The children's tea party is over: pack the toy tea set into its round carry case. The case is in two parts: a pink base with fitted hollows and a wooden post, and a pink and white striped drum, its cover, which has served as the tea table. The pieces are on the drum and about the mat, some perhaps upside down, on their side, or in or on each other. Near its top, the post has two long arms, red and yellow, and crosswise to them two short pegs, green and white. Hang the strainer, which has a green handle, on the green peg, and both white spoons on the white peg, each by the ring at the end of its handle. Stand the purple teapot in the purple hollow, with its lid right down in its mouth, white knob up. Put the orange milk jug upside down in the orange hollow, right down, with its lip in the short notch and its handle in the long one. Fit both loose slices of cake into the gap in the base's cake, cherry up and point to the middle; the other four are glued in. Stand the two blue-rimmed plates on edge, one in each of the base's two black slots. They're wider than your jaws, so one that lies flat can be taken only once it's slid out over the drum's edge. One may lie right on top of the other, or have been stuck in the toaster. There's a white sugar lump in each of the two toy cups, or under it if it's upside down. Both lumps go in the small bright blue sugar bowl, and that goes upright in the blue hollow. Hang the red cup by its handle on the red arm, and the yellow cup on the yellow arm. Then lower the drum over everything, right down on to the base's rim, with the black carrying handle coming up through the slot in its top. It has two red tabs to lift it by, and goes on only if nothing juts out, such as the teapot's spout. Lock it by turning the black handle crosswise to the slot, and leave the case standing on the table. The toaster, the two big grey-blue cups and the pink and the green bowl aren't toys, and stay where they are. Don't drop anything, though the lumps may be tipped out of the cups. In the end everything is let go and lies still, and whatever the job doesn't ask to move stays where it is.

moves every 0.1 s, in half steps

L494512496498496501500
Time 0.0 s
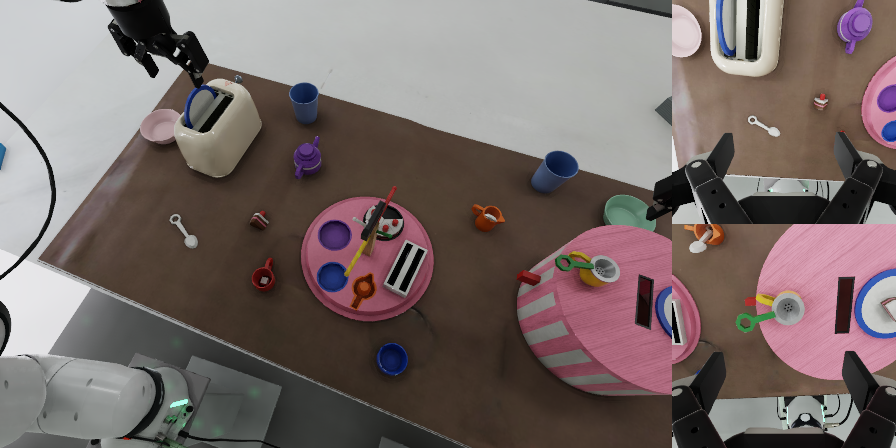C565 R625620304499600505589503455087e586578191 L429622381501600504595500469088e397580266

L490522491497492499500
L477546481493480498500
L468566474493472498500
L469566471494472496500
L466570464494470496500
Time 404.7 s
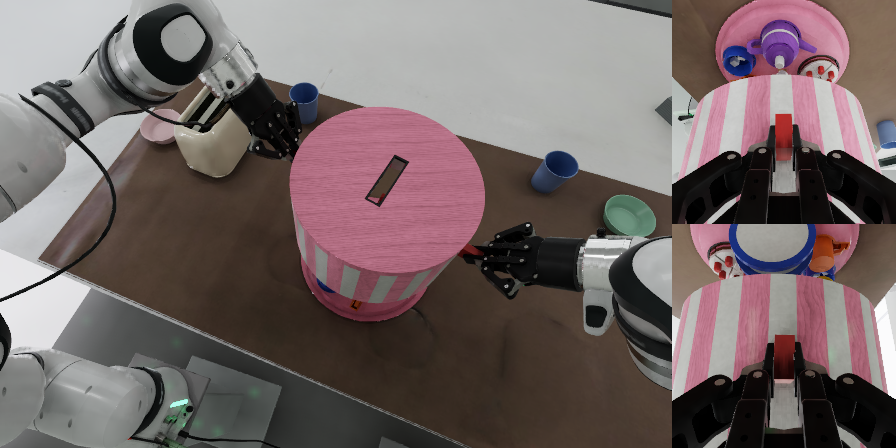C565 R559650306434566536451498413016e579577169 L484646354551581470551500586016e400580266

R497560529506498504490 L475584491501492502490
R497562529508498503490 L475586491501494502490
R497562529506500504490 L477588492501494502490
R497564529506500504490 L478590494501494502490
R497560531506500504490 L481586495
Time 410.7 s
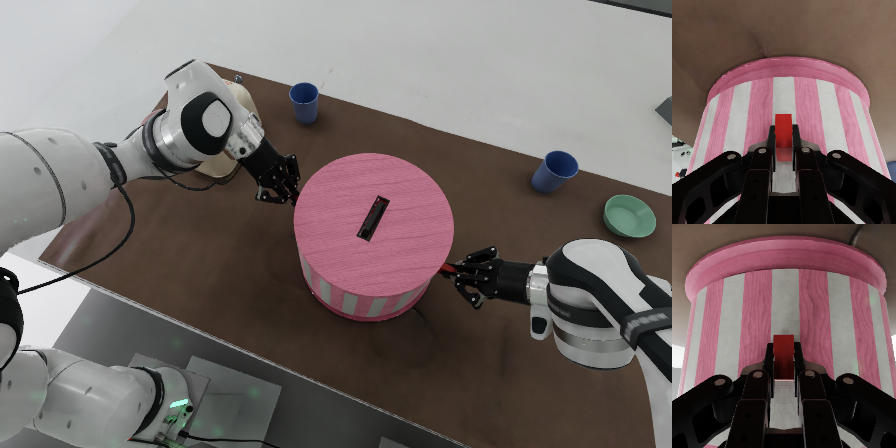C565 R559684311432563538451499413015e582578190 L480682352550582472548500588016e401581269

R499524496 L511536513
R500524494 L511536513
R500524494 L511536513
R500524494505500496490 L511536513
R500524494505500496490 L511536513
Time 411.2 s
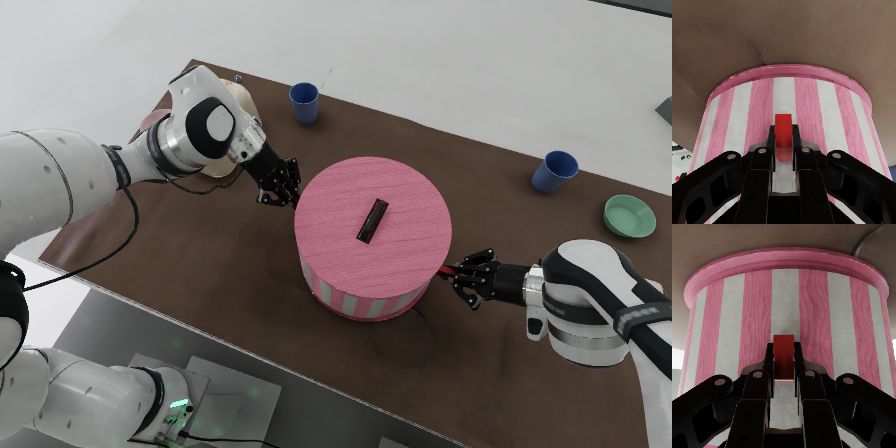C565 R559687311432563538451499413015e582578192 L480686352550582472549500587016e402582271

R500524494505500496490 L513536512502500495490
R500524494 L513536510
R499524492 L511534511502498495490
R497522493 L511532511502498495490
R496518491 L511528511502498495490
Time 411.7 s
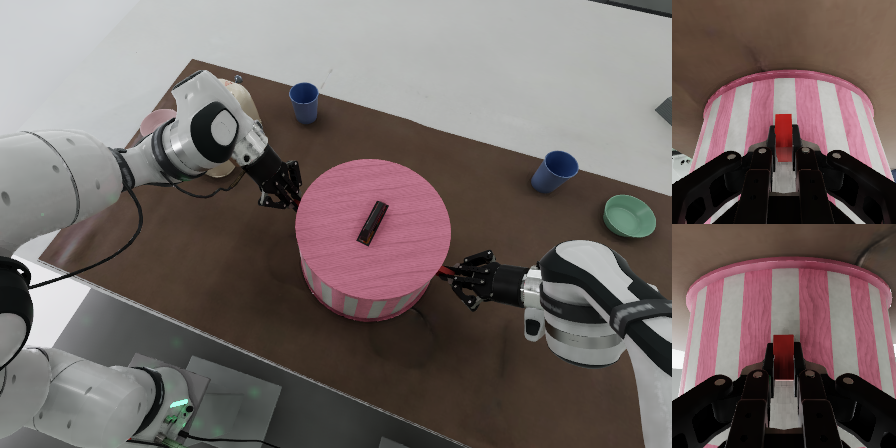C565 R559690312432563538451500413015e583579194 L480688352549583473549500587016e402582272

R496516491 L511524511500498496490
R496514491 L511522511500498494490
R496512491 L511520511500498494490
R496512491 L509520512500498494490
R494512491 L509520512500498494490
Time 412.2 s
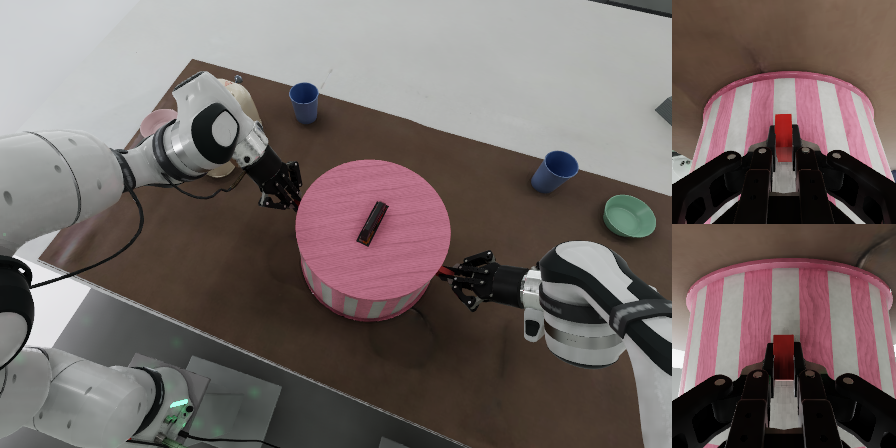C565 R559690312432563539451500413015e583579194 L480689352549583473549499587016e402582272

R496512491 L510518509500496496490
R496512491 L510514509
R500500500500500500490 L500500500500500500490
hold
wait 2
R500500500500500500529 L500500500500500500529
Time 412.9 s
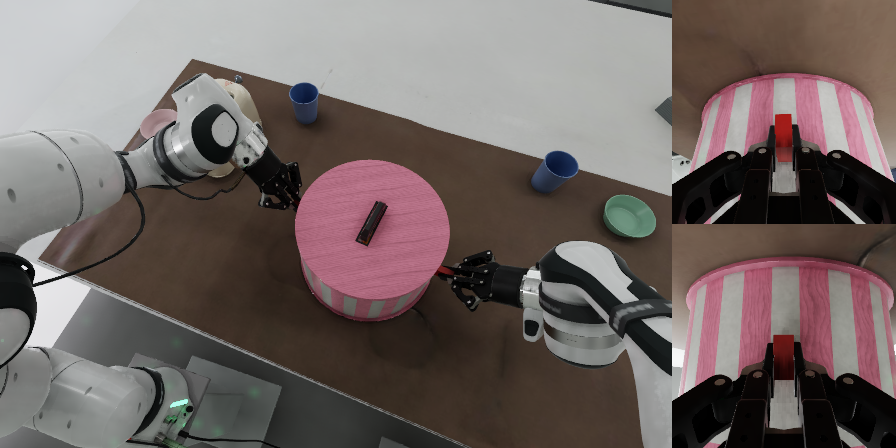C565 R559690312432562539450501413015e583579194 L480690352550582473549499587016e402582273

R500500500500500500529 L500500500500500500529
R500500500500500500529 L500500500500500500529
R501502497499498498518 L500500500500500500518
R500504496499498498505 L498500501500500500505
R500504496
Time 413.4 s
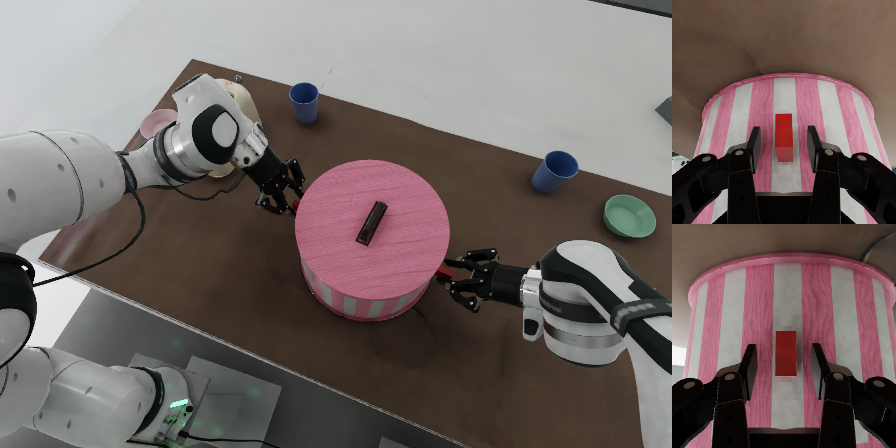C565 R559689312432562540450501414044e583579194 L480690352550582472550499587044e402582273

R500504496
R502504495
R502504495
R502504495
R502504495
R502504495
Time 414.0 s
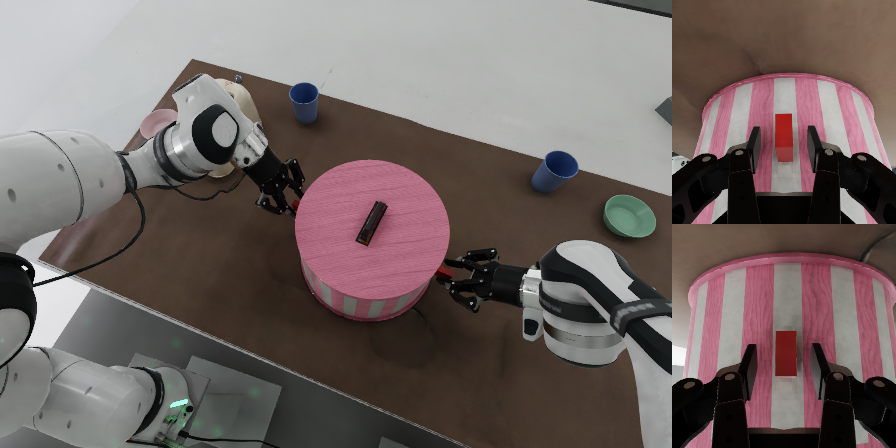C565 R559689312432562540450501413044e583579194 L480690352550582472550499587044e402582273

R509498490 L493490505
R516490487 L488480507
R532470479499498498500 L477456513500502500500
R546450469501496497500 L467432520503504501500
R550432468506486493500 L472410515510516503500
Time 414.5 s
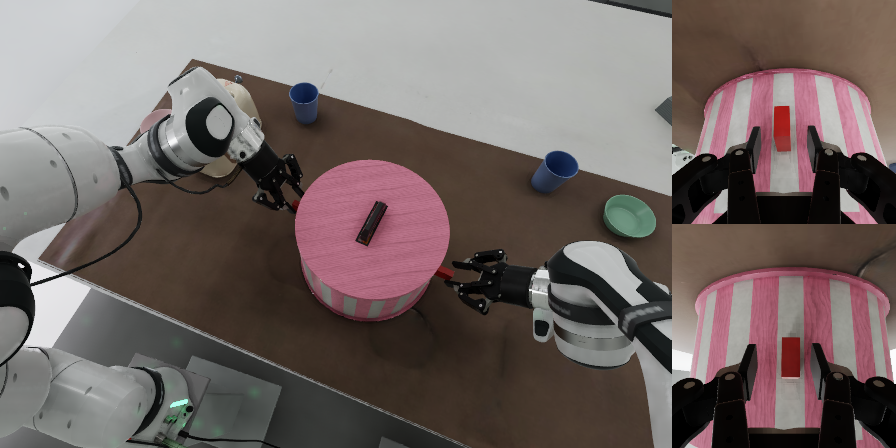C565 R564689310434565538453503412044e583578192 L479685353551581471551498586044e402582272

R550420468512478487500 L478402509516528507500
R547418471516470481500 L487400499521540511500
R542420475519466477500 L494400496524546512500
R539426478520462475500 L500404496525548514500
R541430479520460475500 L504408494525550514500
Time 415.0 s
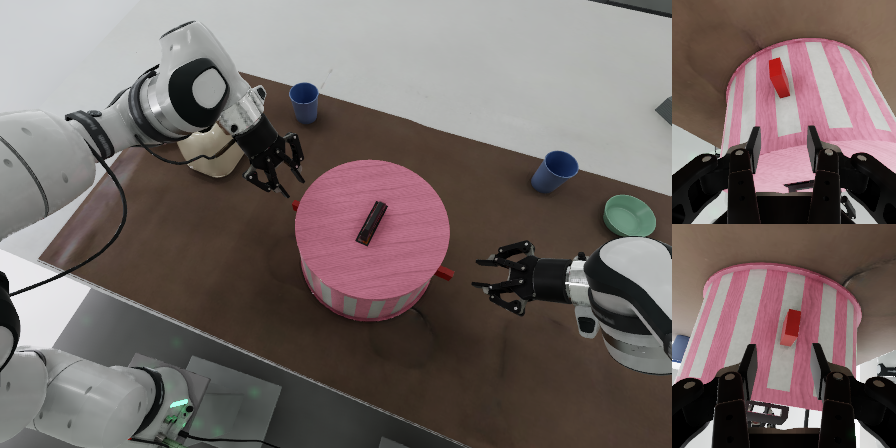C565 R573677307437571531472517406044e583577184 L479667353543585469570490570044e401581268

R541432479519458473500 L509414494525550514500
R544434481519458473500 L510418494525550514500
R544434481519458473540 L517428493527548513500
R543436479519458473540 L522436491527548513500
R542436477519458473540 L530450488527548513500
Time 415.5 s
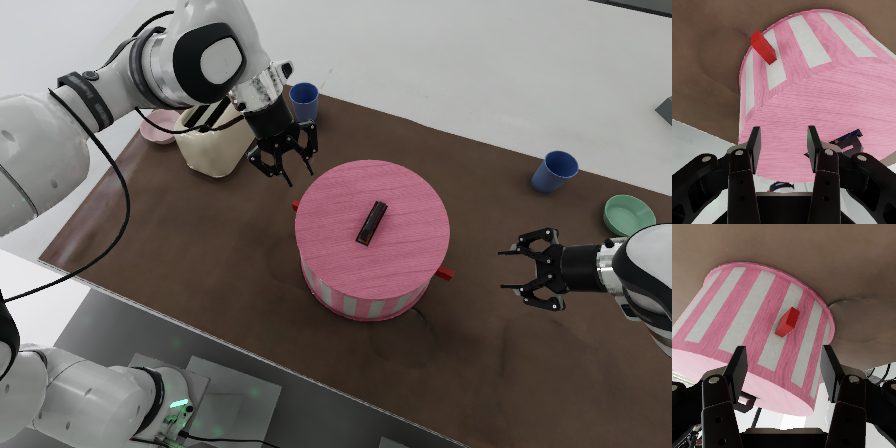C565 R581667305445579525502532405066e583577181 L484653349530591470589485543044e402581267

R542436477518458474528 L537458485527550515500
R542438475518458474515 L545470482527550515500
R542438475518458474500 L554480483527550513500
R542440475517458472500 L562490482525548514500
R544440474519458471500 L567498484525548514500
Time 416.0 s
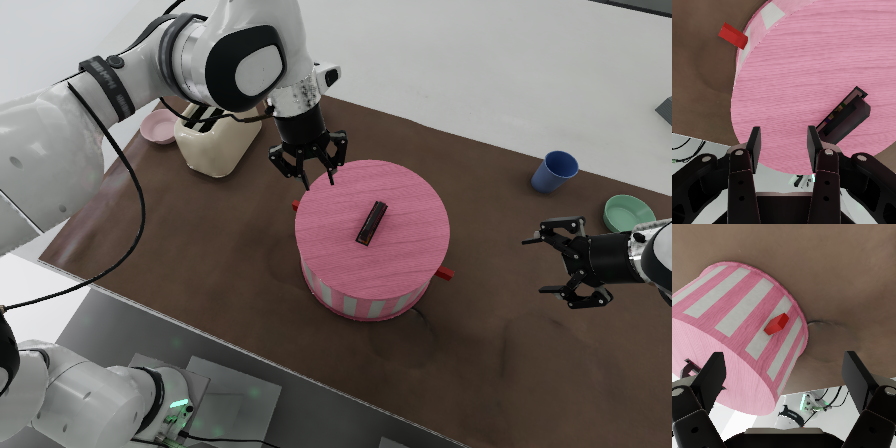C565 R589657304455586522534539414087e582577177 L495648341518596477598485511044e405581266

R544438474519458471500 L571502485525548514500
R545438472517458472500 L577502487526548511500
R545438472517460472500 L577500489528548511500
R545438472517460472500 L578498491528548511500
R544440470517460472500 L577496493530548510500
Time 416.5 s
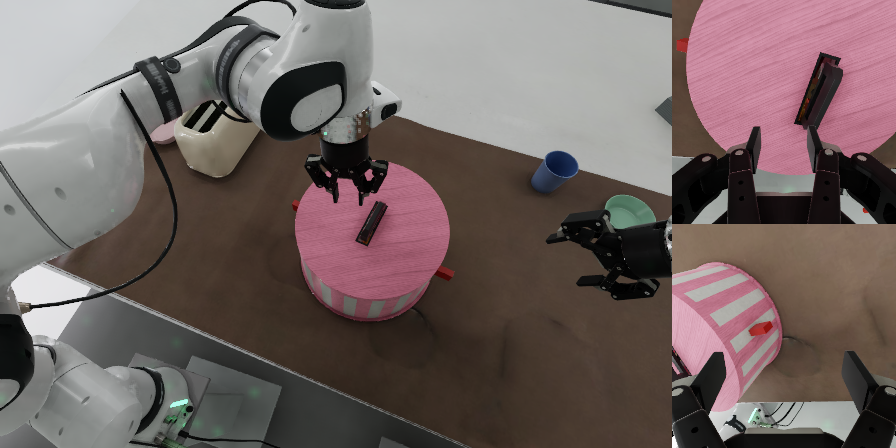C565 R597647302467591523562540432087e582577174 L508648333506599486597491477044e410583268

R546440469516458470500 L576496496529548508500
R546440469516458470500 L567506501526544507500
R541442469515462473500 L556516506524536506500
R531456470509472479500 L540516514519526503500
R526462473506476483500 L526520522514514503500
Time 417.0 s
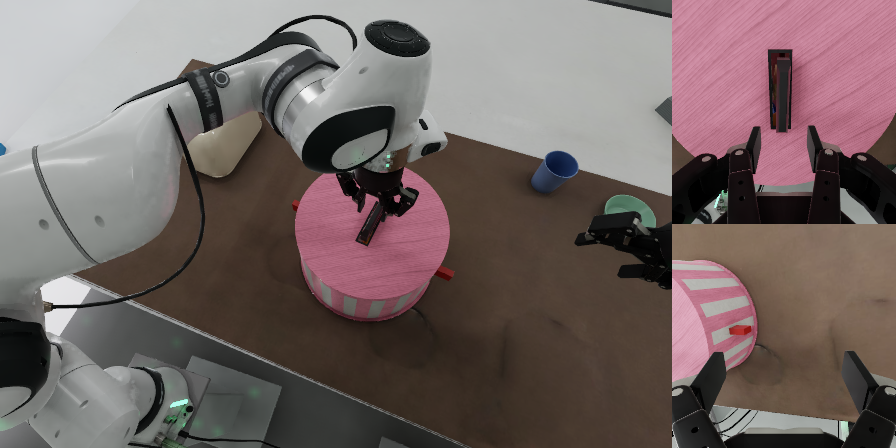C565 R605637300477594527582533453087e581577169 L518651328501600495589496454044e415584270

R524468473505478485500 L513520527512506502500
R523472476506478487500 L507522529512502502500
R520474475504482488500 L506522526510502503500
R516476474503484490500 L502520523510502503500
R514478475503486490500 L502512523512502502500
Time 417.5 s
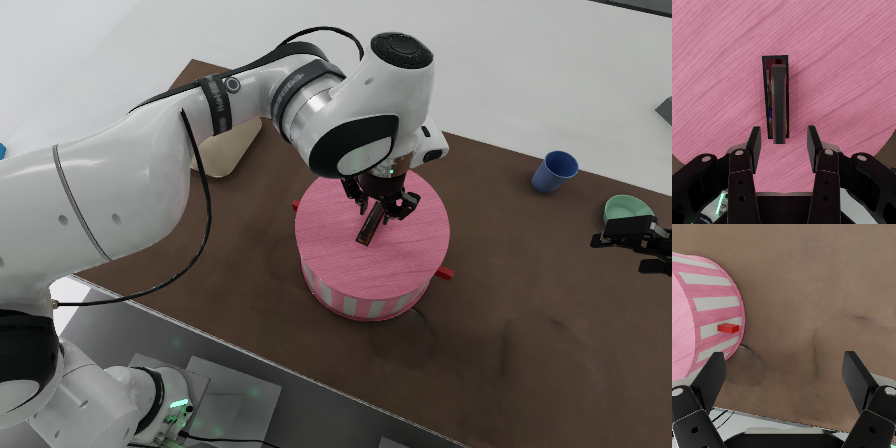C565 R609633300482594529589528464087e581578167 L519655329501600495588497452044e416585271

R512478476503488490500 L502506523512500502500
R512478476503488490500 L502502521512500502500
R510480477502490493500 L502500521512500502500
R507486480500492496500 L502500521512500502500
R505490481 L502500521512500502500
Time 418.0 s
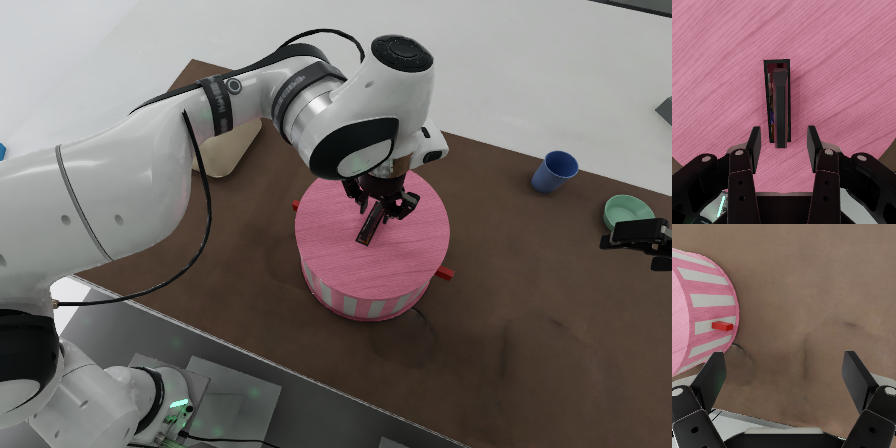C565 R610630299484594531592525470087e581578166 L519655330501600497588498452044e416585271

R503494481 L502500516509500501500
R502494482 L502500510
R502494482 L501500504
R502494482
R502494482
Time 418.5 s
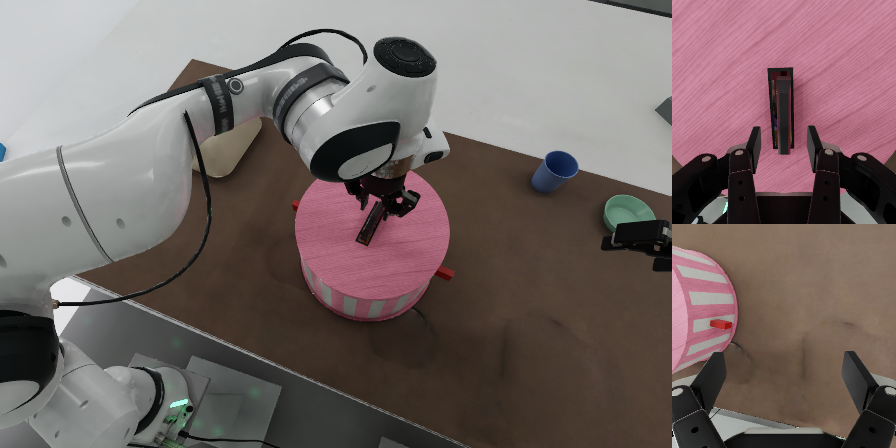C565 R611630298484594530592525471087e580578166 L520655332500600500587500451044e416585271

R500496485
R501498491
R502500495
R502504499
R502504499
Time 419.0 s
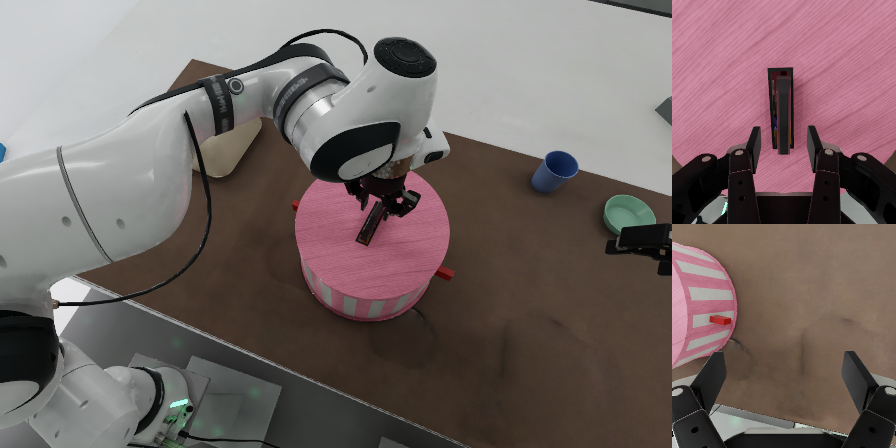C565 R611629296484594530592525471087e580578165 L520655332500600500588500452044e416585271

R500504500
R498504501
R498504501
R498504501
R498504501
R498504501
R499504503
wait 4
L500510500
L500518500
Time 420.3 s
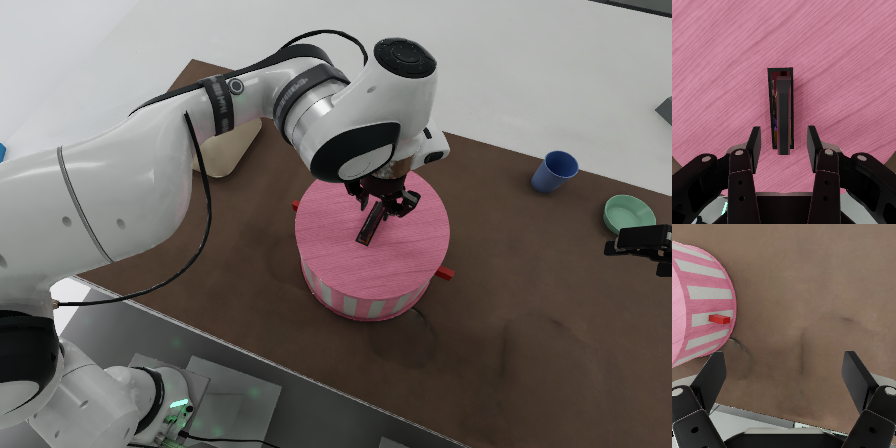C565 R611630296484594529592524471087e580578165 L520656332500600500588500452044e416585271

L500530500
L498534501
L498530501
L499526503
L499522503
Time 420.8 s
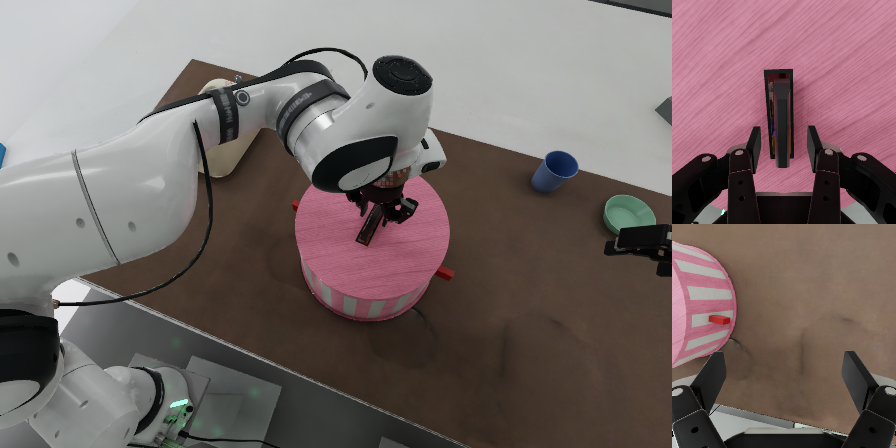C565 R611630296484594529592524471087e580578165 L520661331500600500587500452044e416585271

L500520504
L498520505
L498518505
L498518505
L498512505
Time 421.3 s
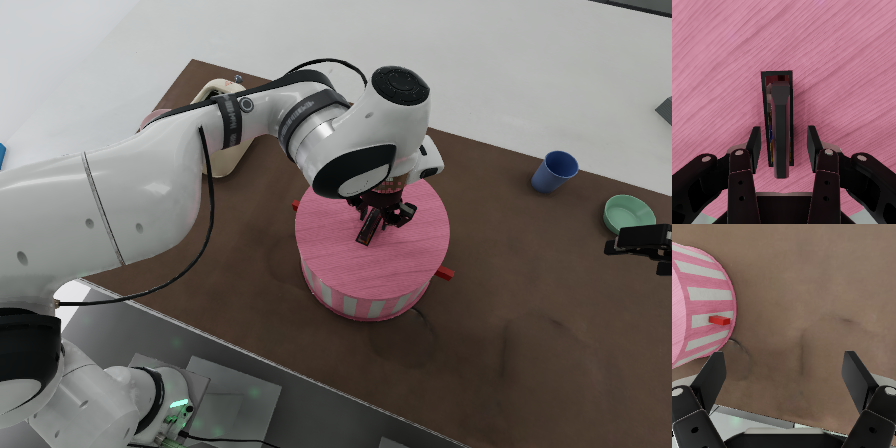C565 R611630296484594530592524471087e580578165 L520665331501600500587499451044e416585272

L498508505
L498502507
L498500507
L498500507
L498500507
L498500507
L498500505
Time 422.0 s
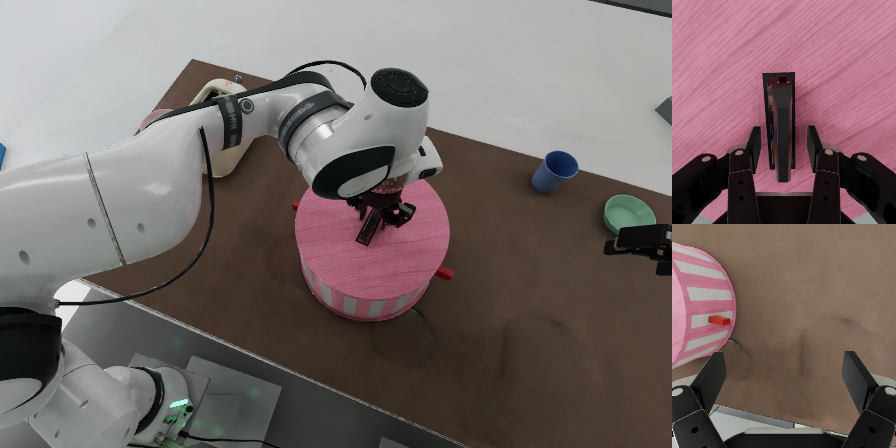C565 R611630297484594529592524471087e580578165 L520665331500600500588500452044e416585272

hold
hold
hold
L502500499500500500460
L502500499500500500460
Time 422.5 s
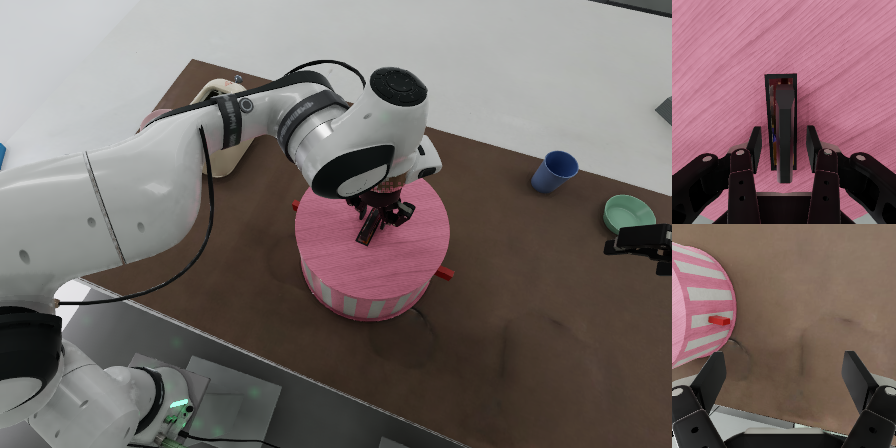C565 R611630297484594529592524471087e580578165 L520665332500600500588500452035e416585272

L502500499500500500460
L502500499500500500474
L500500500498500501485
L500500500498500501485
L500500500498500501485
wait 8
L500500500498496501490
L500500500498490501490
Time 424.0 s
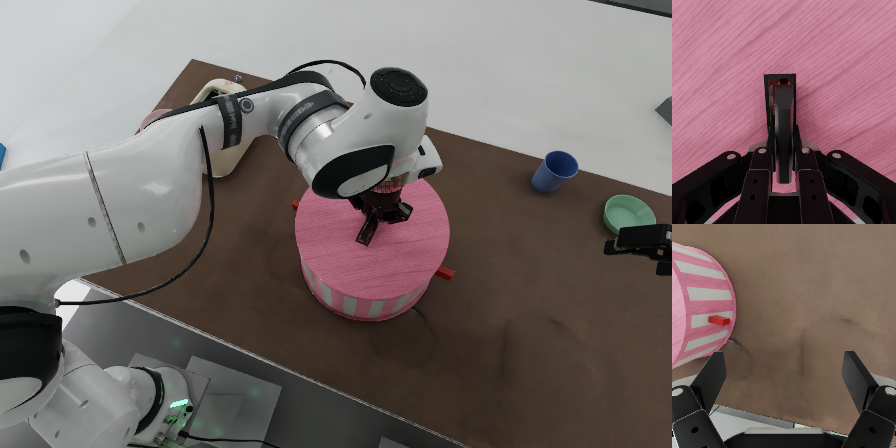C565 R611630297484594529592524471087e580578165 L520665332500600500588500453016e416585272

L500500500498478501490
L500500500500466500490
L500500500500458500490
L500500500500452500490
L500500500500450500490
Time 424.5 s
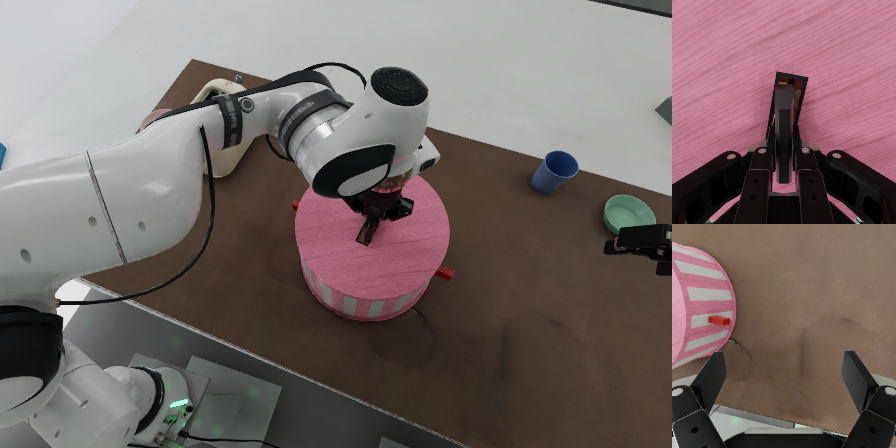C565 R611630297484594529592524471087e580578165 L520665332500600500597500475016e416585272

L500500500500450500490
L500500500500450500490
L500500500499448498490
L500500500499448498490
L500500500499448498490
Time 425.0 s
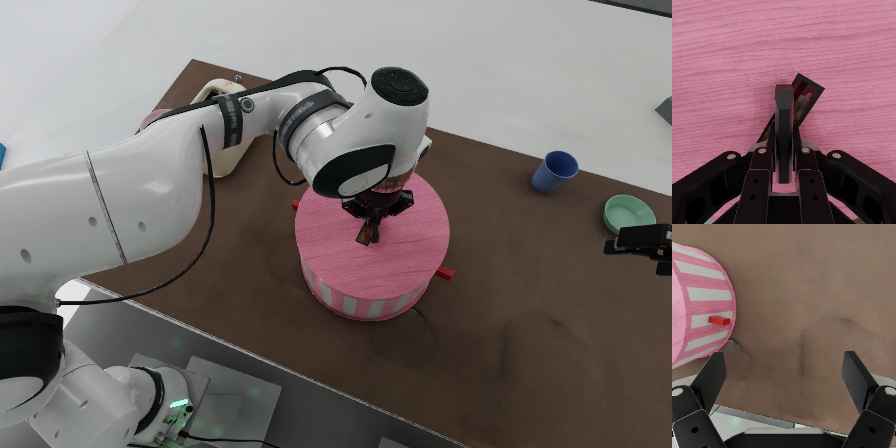C565 R611630297484594529592524471087e580578165 L520665332500600500600500508016e416585272

L500500500499448498490
L500500500499448498490
L500500500499448498490
L500500500499448498490
L502500499499448498490
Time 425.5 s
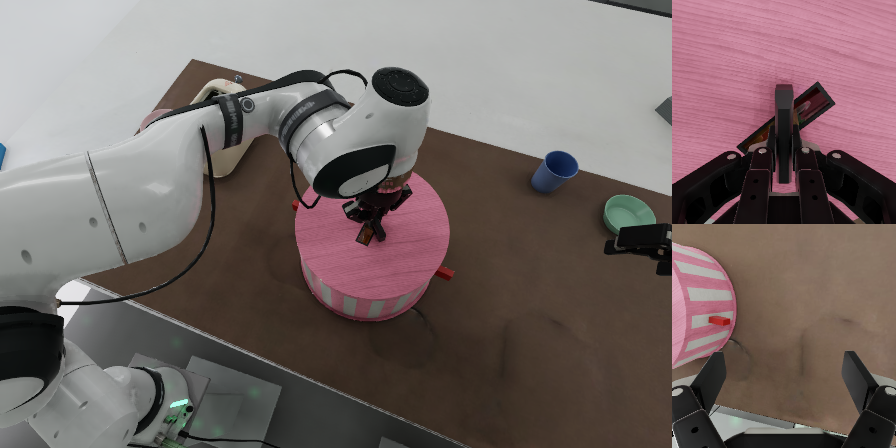C565 R611630297484594530592524471087e580578165 L520665332500600500591500541016e416585272

L502500499499448498490
L502500499499448498490
L502500499499448496490
L502500499499448496490
L502500499499448496490
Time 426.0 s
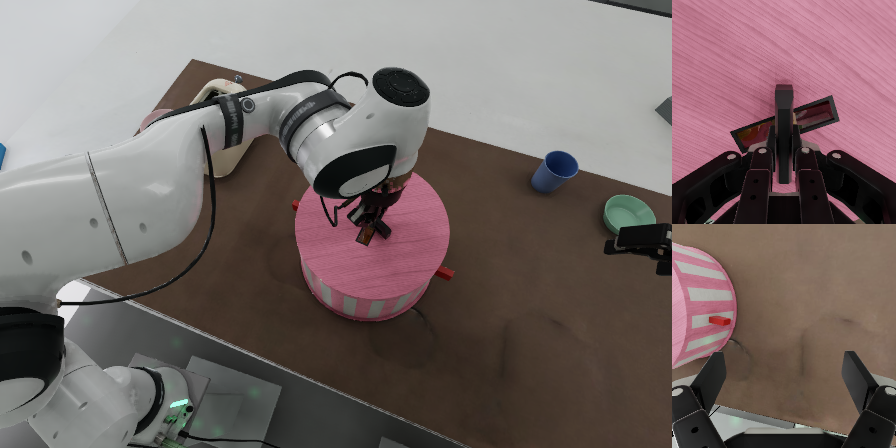C565 R611630297484594530592525471087e580578165 L520665332500600500572500569015e416585272

L502500499499448496490
L502500499499448496490
L502500499499456496490
L502500499499464496490
L502500499499478496490
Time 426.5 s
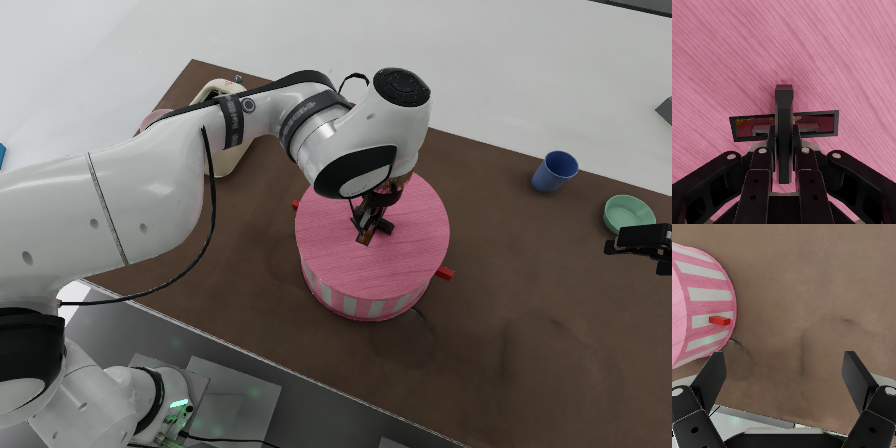C565 R611630297484594530592525471087e580578165 L520665332499600500550500586015e417585272

L502500499499488496490
L502500499499494496490
L502500499499496496490
hold
L501500497499496496529
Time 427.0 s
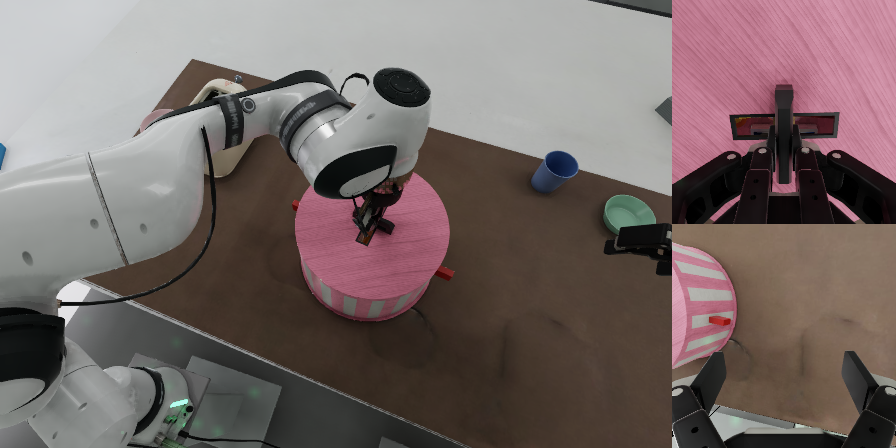C565 R611630297484594530592525471087e580578165 L520665332499600500548500588015e417585272

L501500497499496496529
L502500499499498496529
L502500495499498496518
L506498489499500496505
L507498486
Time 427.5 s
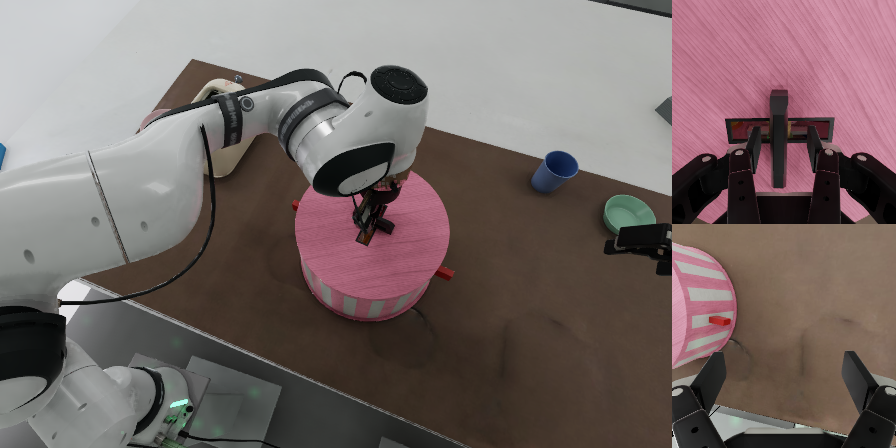C565 R611630297484594530592525471087e580578165 L520665333500600501547500588044e417585272

L504498488
L499498492
L496500495
L495500498
L495498498
